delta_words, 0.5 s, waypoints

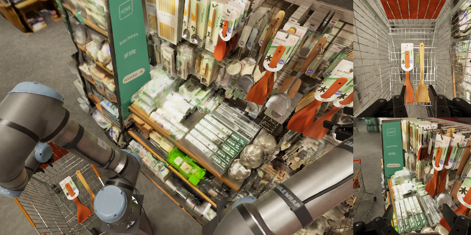R 445 468 315, -44 53 72, 86 1 51, 88. L -681 1045 364, -1 100 1, 74 0 68, 43. Camera 1884, 1 84 55, 100 -1 0

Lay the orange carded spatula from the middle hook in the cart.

R right 0 tipaway 0 L right 26 up 30 near 6 tipleft 1 open 1
